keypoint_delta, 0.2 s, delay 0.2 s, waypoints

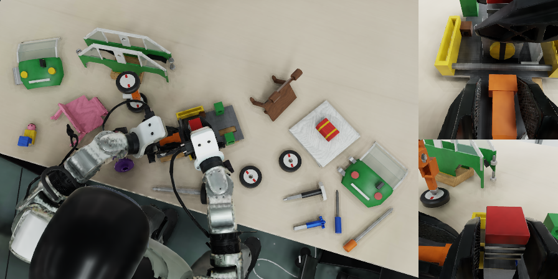R -37 868 312, -34 21 92, 93 -2 36, 33. L -77 901 289, 82 50 29, 33 2 -94, 31. Camera 928, 0 95 30, 100 0 0

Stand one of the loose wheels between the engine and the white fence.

R503498486506500502498500498 L498501500501498501504499493
